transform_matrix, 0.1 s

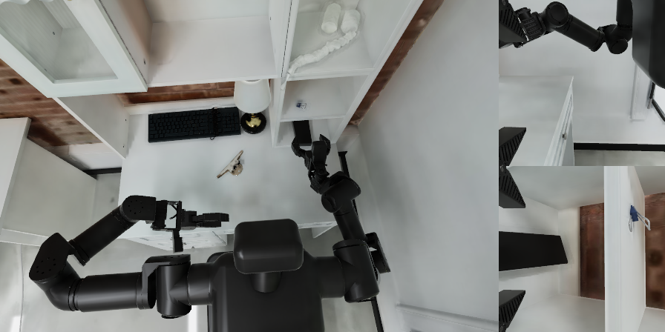R 551 -245 132, 91 1 -41, 0 -100 -1, 98. L 209 110 163, 0 -93 -37, 1 37 -93, 100. Camera 15 25 1199, 37 -1 -93, -7 -100 -2
right matrix: 0.411 0.004 0.912 0.551 -0.005 -1.000 0.007 -0.245 0.912 -0.007 -0.411 0.132; gripper: 0.098
left matrix: -1.000 0.007 -0.001 0.209 0.003 0.375 -0.927 0.110 -0.006 -0.927 -0.375 0.163; gripper: 0.100

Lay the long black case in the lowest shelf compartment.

right matrix: 0.409 0.005 0.912 0.543 -0.002 -1.000 0.006 -0.246 0.912 -0.004 -0.409 0.138
left matrix: -1.000 0.007 -0.001 0.209 0.003 0.375 -0.927 0.110 -0.006 -0.927 -0.375 0.164
